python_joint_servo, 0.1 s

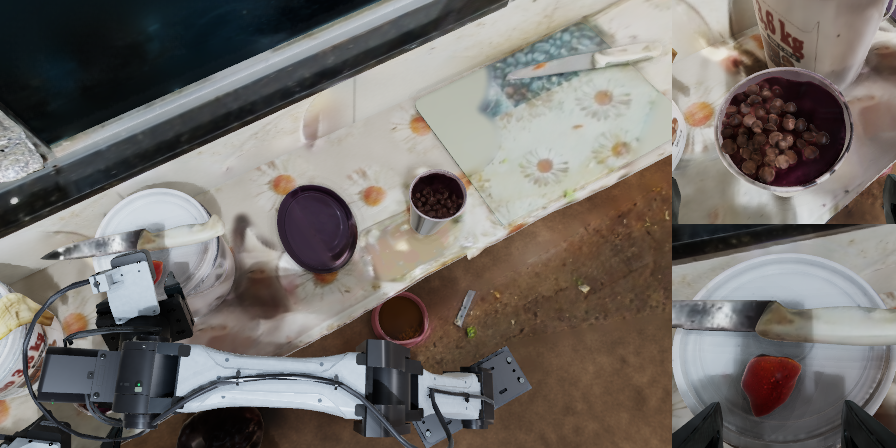R joints 60 125 130 -71 47 62, 350 132 236, 77 -13 -62, -20 -98 -4, 58. L joints 51 69 50 -63 55 81, 234 301 171, 70 -45 -56, -55 -84 -1, 98. Camera 100 -27 957, 28 -15 -95, -46 -89 0
right.servo_j([1.050, 2.189, 2.270, -1.240, 0.822, 1.090])
right.gripper.move(0.058)
left.servo_j([0.899, 1.209, 0.879, -1.096, 0.968, 1.410])
left.gripper.move(0.098)

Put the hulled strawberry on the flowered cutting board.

right.servo_j([1.066, 2.264, 2.380, -1.327, 0.877, 1.124])
right.gripper.move(0.052)
